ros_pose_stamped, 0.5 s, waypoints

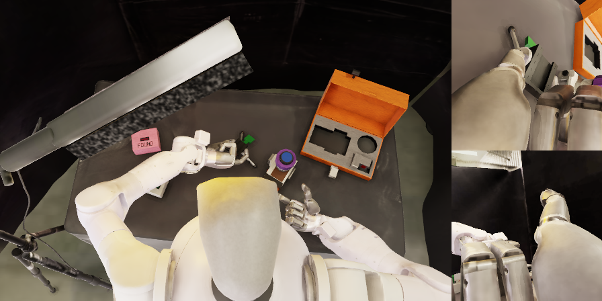R 274 -157 202, 40 40 82, 5 -91 42, 84, tips -50 -57 200, -49 -155 197, -18 -80 97, 2 -80 89, 20 -86 80. L 470 0 77, 77 -57 -30, -60 -80 -1, 42, tips -43 78 198, -41 132 199, -16 78 99, 5 79 94, 23 83 83. Camera 9 25 1272, 34 2 -94, 3 -100 -1
right_pose: {position: {x: 0.2739, y: -0.1569, z: 0.2018}, orientation: {x: 0.203, y: 0.216, z: 0.955, w: 0.020}}
right_gripper: {position: 0.0835}
right_thumb: {thumb_x: -0.0505, thumb_y: -0.0565, thumb_z: 0.1997}
right_index: {index_x: -0.0487, index_y: -0.1553, index_z: 0.1966}
right_middle: {middle_x: -0.0177, middle_y: -0.0796, middle_z: 0.0969}
right_ring: {ring_x: 0.0016, ring_y: -0.0801, ring_z: 0.0888}
right_little: {little_x: 0.0203, little_y: -0.0860, little_z: 0.0798}
left_pose: {position: {x: 0.4699, y: 0.0005, z: 0.0771}, orientation: {x: 0.763, y: -0.257, z: 0.564, w: 0.182}}
left_gripper: {position: 0.0417}
left_thumb: {thumb_x: -0.0426, thumb_y: 0.0779, thumb_z: 0.1976}
left_index: {index_x: -0.0410, index_y: 0.1316, index_z: 0.1988}
left_middle: {middle_x: -0.0164, middle_y: 0.0779, middle_z: 0.0990}
left_ring: {ring_x: 0.0047, ring_y: 0.0794, ring_z: 0.0941}
left_little: {little_x: 0.0225, little_y: 0.0835, little_z: 0.0832}

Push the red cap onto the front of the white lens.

right_pose: {position: {x: 0.2397, y: -0.2030, z: 0.1785}, orientation: {x: -0.106, y: 0.412, z: 0.902, w: 0.071}}
right_gripper: {position: 0.0776}
right_thumb: {thumb_x: -0.0497, thumb_y: -0.0584, thumb_z: 0.2000}
right_index: {index_x: -0.0480, index_y: -0.1535, index_z: 0.1970}
left_pose: {position: {x: 0.4598, y: 0.0154, z: 0.0822}, orientation: {x: 0.759, y: -0.272, z: 0.560, w: 0.190}}
left_gripper: {position: 0.0297}
left_thumb: {thumb_x: -0.0430, thumb_y: 0.0771, thumb_z: 0.1977}
left_index: {index_x: -0.0408, index_y: 0.1313, index_z: 0.1988}
